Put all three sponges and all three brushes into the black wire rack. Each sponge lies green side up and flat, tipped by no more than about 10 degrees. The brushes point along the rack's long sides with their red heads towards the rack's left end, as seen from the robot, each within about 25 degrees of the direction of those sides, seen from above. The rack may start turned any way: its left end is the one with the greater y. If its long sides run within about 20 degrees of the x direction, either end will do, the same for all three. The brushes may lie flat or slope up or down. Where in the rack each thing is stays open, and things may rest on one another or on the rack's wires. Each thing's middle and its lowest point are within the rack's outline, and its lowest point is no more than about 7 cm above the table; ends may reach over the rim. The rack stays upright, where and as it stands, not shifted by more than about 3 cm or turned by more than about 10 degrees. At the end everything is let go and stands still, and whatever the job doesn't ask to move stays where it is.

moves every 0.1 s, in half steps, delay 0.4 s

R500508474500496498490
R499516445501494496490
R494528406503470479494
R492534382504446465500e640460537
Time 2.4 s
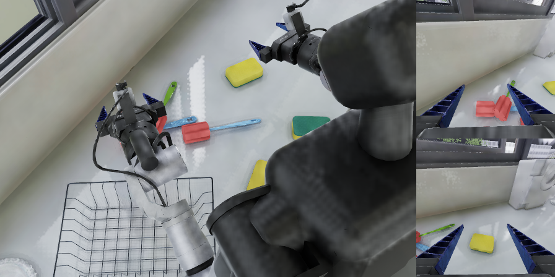C558 R539716471439525575577500564104e617714366 L446720416464528589593500538104e503715299

R498536383508432454500e654432583
R496538383508426450500
R498534391508426450500
R498532391508424450500
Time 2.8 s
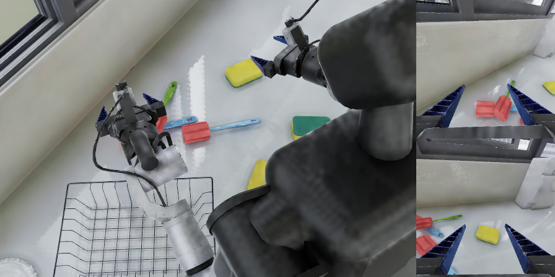C558 R538720458431531565566491575094e626711365 L446720416464528589593500538104e503715299

R498532393510426452500
R498532395510426452500
R498536393508424450500
R497536397508424450500
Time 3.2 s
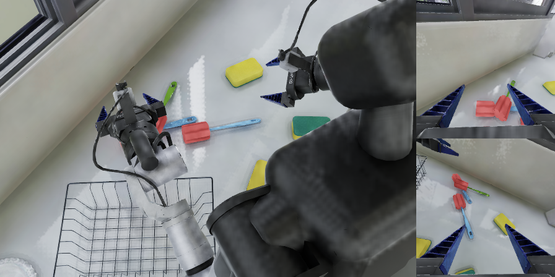C558 R538728433421556526512472595094e647696384 L446720416464528589593500538104e503715299

R497536397508426452500
R496536395508426452500
R497546389507434456500
R496554383506442462500
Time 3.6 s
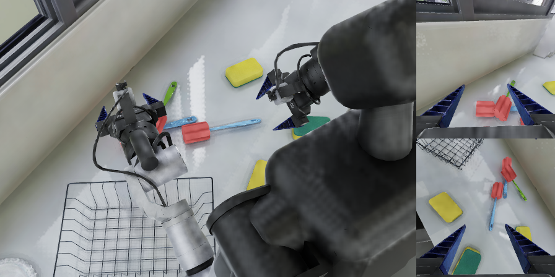C558 R538735411443581491450474583094e639685403 L446720416464528589593500538104e503715299

R499554411504466477500e416500498
R497546444503488491500e461498498
R500528478
R502510489
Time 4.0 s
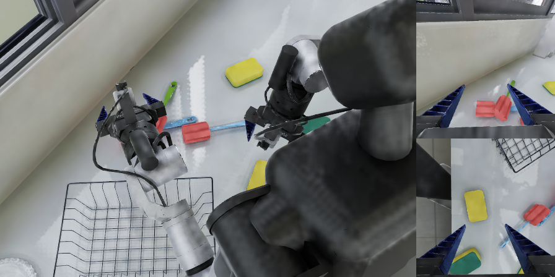C558 R537744388481595476411494546094e614685412 L446720416464528589593500538104e503715299

hold
hold
hold
R498524490
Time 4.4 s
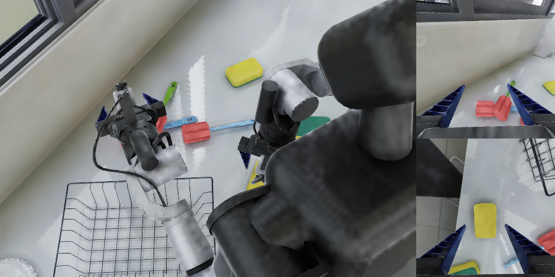C558 R537751378491597476407500536094e603686411 L446720416464528589593500538104e503715299

R499548480500502500500
R500560476
R499558482
R498544488
R498530490
R499516494500500500460
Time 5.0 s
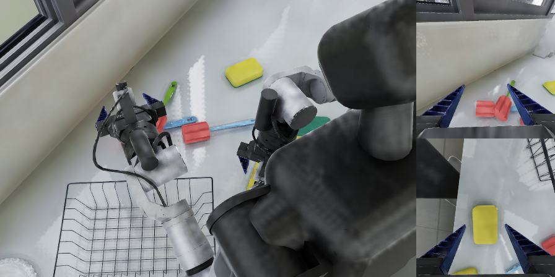C558 R536757376490597476407499537094e604688409 L446720416464528589593500538104e503715299

R499506496500500500460
R500502498500500500460e497490509
R500502498500500500469e495490509
R500482500500500500473
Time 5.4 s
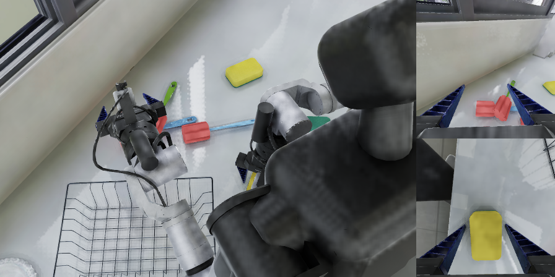C558 R536765374490597476407500537087e603691406 L446720416464528589593500538104e503715299

R500462500500500500473
R498446500500498500473
R498442500
R496464503
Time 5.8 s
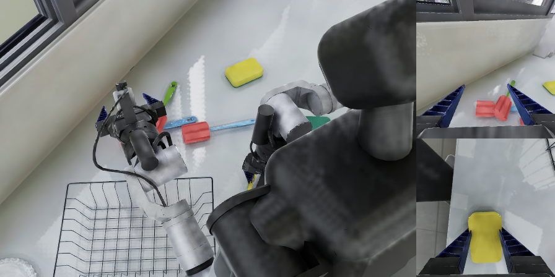C558 R536765373490597476407500537057e603690407 L446720416464528589593500538104e503715299

R496488503
hold
hold
R487482504494504501490 L513498484500502498491
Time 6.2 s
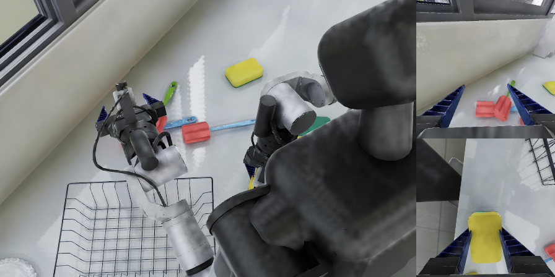C558 R536756373490597476407500537057e602687410 L446720416464528589593500538104e503715299

R471464511490508500490 L527496469501504494491
R449444521468524501490 L544496448505516479495e457484414
R439432521443536501490 L556492436506528464500e423464383
R436432531435546501490 L551496430506532462500
R442436526431550500490 L546492439507532460500
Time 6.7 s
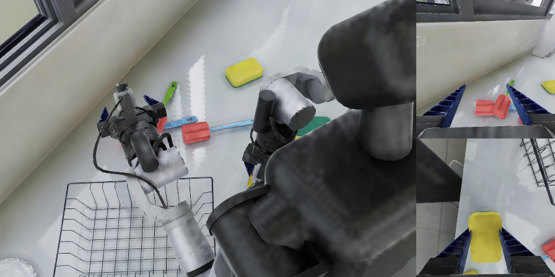C558 R534753373490596473408501538057e601686410 L448719414465528589593498537098e502714296

R443438522431548500490 L541496440505530461500
R444440526431548500490 L539498443505530461500
R445440524429548500490 L543502440504532455500
R470468515459528499490 L525502457503520469500
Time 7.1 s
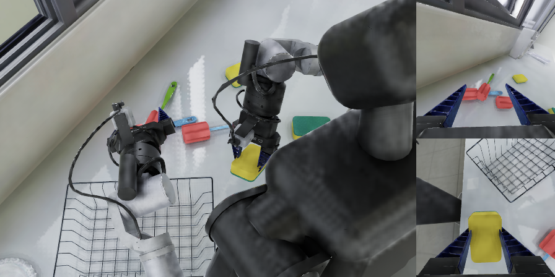C558 R523739377479578441420521556057e600685411 L460717403492528596595472516095e491707277

R470468515459528499490 L529498455504522467500
R454444516440538502490 L559490439510538450500
R447442525429546500490 L561490429510542441500
R444438526433546499490 L564490434508536450500
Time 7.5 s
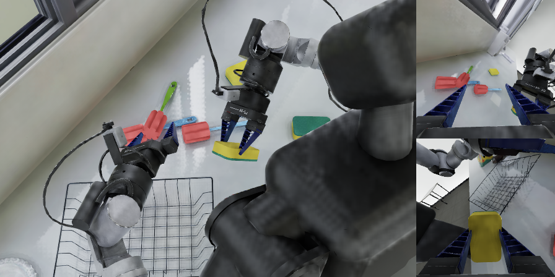C558 R512727381457545422439549562057e599689408 L470716392522522595583445494095e483699267

R440432526435544501490 L572490437507530458500
R451440521458528501490 L565492465504518475500
R462452515480512501490 L551498489501506492500
R477470510494504503490 L528496499
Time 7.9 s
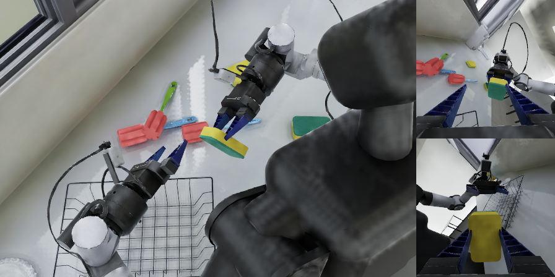C558 R503716384435511425455574550057e598693403 L482714379551503586555422470095e485700268

R490490502 L510500498
hold
hold
hold
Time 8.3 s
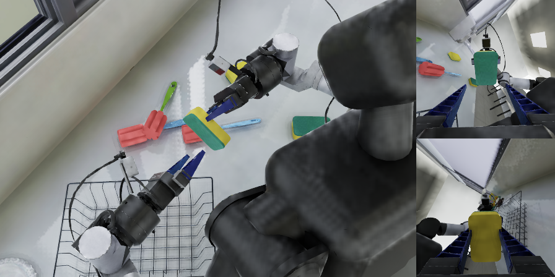C558 R494705388423493437463585536057e599698399 L494712373560492580539416463095e488702268

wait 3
L517498517494498503500
L533496537489496508500
L547492547493500507500
L545494551
L536492543
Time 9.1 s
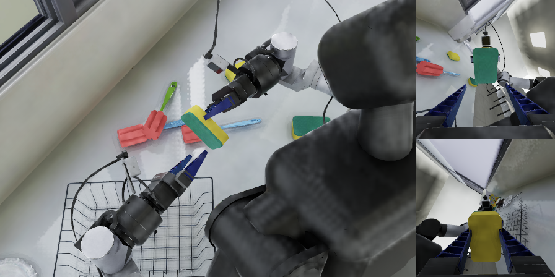C558 R493705388423493437462585536057e598697399 L495712374559493580539415464095e489702268

L525494530
L515496516500500502460
L508496509500500502460
L505496503502500500460
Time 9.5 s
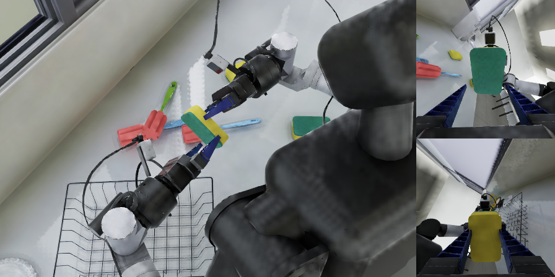C558 R493705388423493437462585536057e598697399 L502712383558500581543415469095e489703269

L502500502500500500469
L502500500500502500472
L502500500500502500472
L502500500500500500472
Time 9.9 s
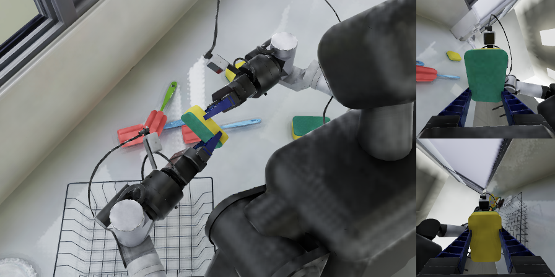C558 R493705389423493437462585536057e598697399 L504711386558500581543416469061e489704271

hold
hold
hold
hold
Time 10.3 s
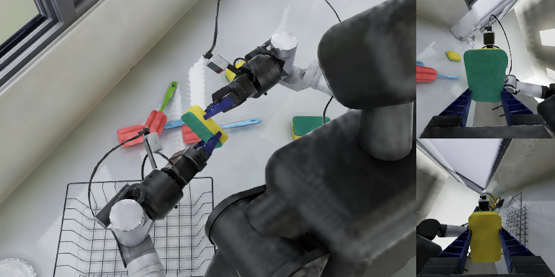C558 R493705389423493437462585536057e598697399 L504711386558500581543415469059e489704271

R502498500500500500534
R502500502500500500534
R500500502500500500526
R501502504500500498507
R516502513 L492498489
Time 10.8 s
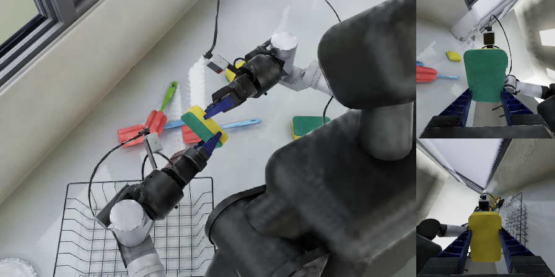C558 R493705389423493437462585536061e598697399 L505711386558500581543416469059e490704271

R531506525 L484498478
R549514552 L470504465
R560522569502504498500 L464506455
R565536594512512490460 L449522440486502515490
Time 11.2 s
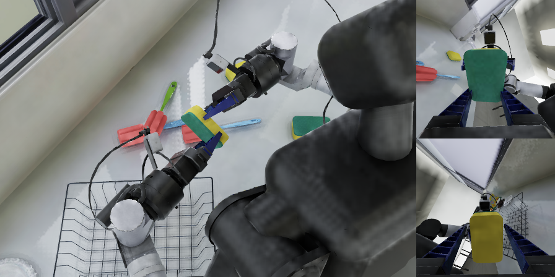C558 R494704389423492437462585536090e598697399 L505711386558500581543416469059e490704271

R567546606523516482460 L437532428474506527490
R568552614536522474460 L437534428464508541490
R566554615545526466460 L442538431456510550490
R566552613549528465462 L444534432452512553490
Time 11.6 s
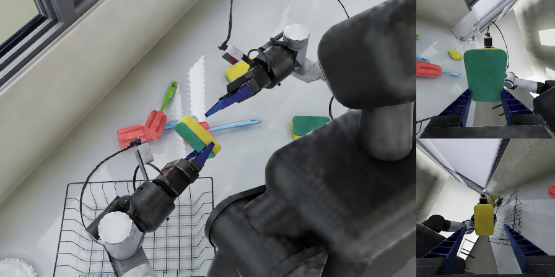C558 R504708399422495438464585538083e603695403 L499713378559502581544416470059e488701267

R563552609549526465478 L444534434452512553490
R563556609547526464494 L445536436454514552490
R563554611547528466500 L447536436454514552490
R563556609547528466500 L446538434452512553490
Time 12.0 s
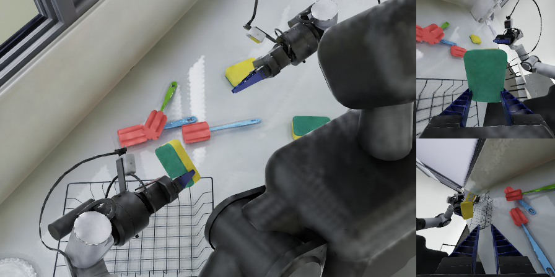C558 R518718423415526455490576564021e617689409 L486721363557542571567426490059e476686258

R563558607547526464500e528486499 L448540434452514551490
R559558608547526464500e512494500 L451542437451514549490
R555556610545526466500 L449544440452514551490
R548562605536518474500 L453552441462512541490
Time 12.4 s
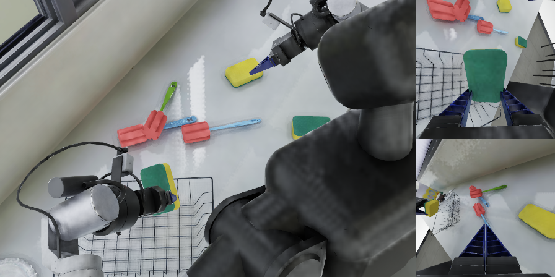C558 R531730447420559487522549584004e629682411 L474729349537582544590456505059e464667259

R540564603525514482500 L456558447472510529490
R524562581512510490500 L473554462484504515490
R507550556505504495500 L487544482495502505490
R501526528 L493524493
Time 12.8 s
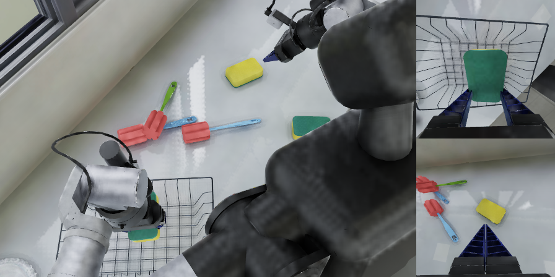C558 R542742470438575523547511588004e631680411 L462739336506599511600494506059e455656267

R504508511 L497508496
R503500504
hold
hold
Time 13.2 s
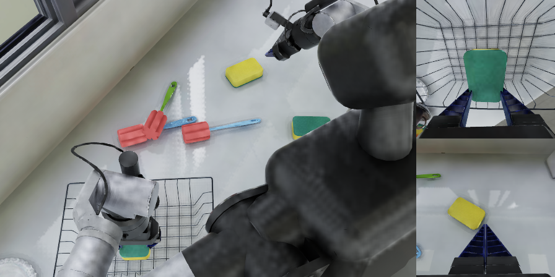C558 R546753484445576533551500586004e624682412 L457749329496600501600504502059e454660270

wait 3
R503524504 L502512500498498500490
R503548504 L504524499
R500554498 L506538497498498500490
R495548497 L504544497496498503490
R483528485 L504540497
R473514472 L500532498
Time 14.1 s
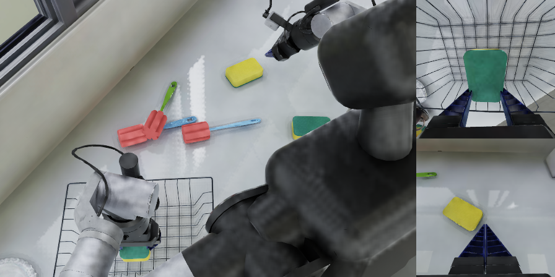C558 R546756485445576534551499586004e622683412 L457751329495600500600505503058e455662270

R471502462 L498524498
R476502455 L500518500
R478500457 L500514502
R477500457 L500512502
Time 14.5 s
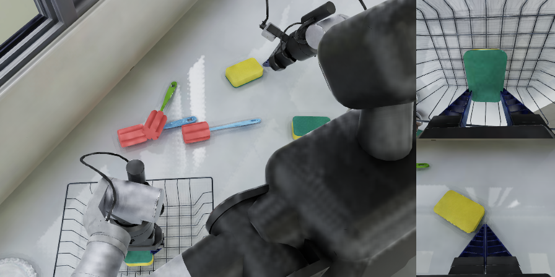C558 R544764483445577534552500585003e618686410 L458759329494600498600506504058e456669272

R473500460 L500506500
R469502461
R465500463
R464500466
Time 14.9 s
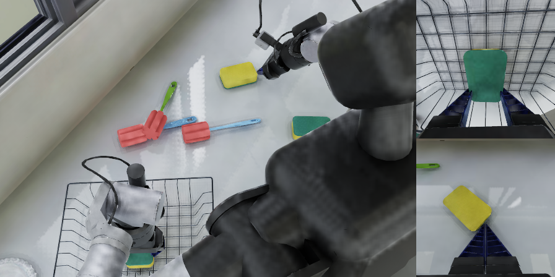C558 R539764475445576534552500585003e620689408 L458763329494600498600506504058e457671272

R460500468
R458502471
R456500477
R456498479
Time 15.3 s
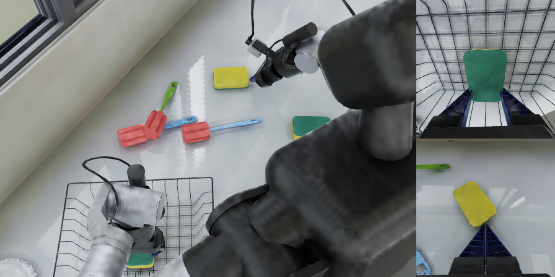C558 R533764468445576534552500585003e619691406 L458763329494600498600506504058e457672272

R457498483
R459500487
R477500494e476508492 L500502500500500500524
R494500499e491508493 L500504500500500500524
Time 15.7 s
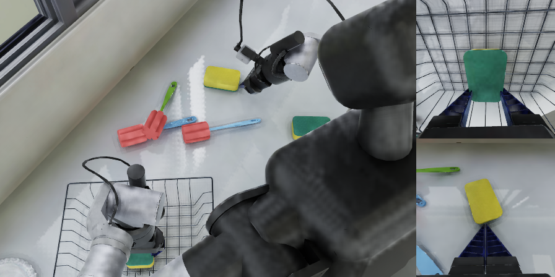C558 R524765462445576533552500586003e615693405 L458763329494600498600506504058e457672272

R504502501 L500504500500500500519
R502502502
hold
hold
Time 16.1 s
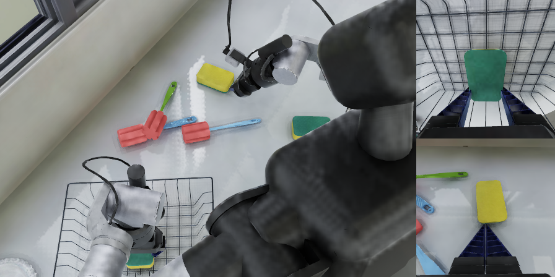C558 R518764460445576533551500586003e609694404 L458763329494600498600506504071e457672272

hold
hold
hold
hold
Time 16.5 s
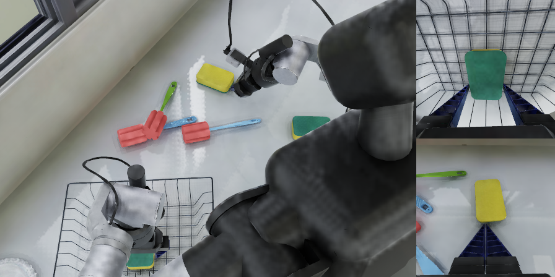C558 R518765460445577533552500586003e610694404 L458764329494600498600506504081e457672272

hold
R511484502
R521468507
R526444512505504507540
R524428508508506513540
R495462505508504511540
R466502506505504507540
R473514498501502504540
R494504501500500502529
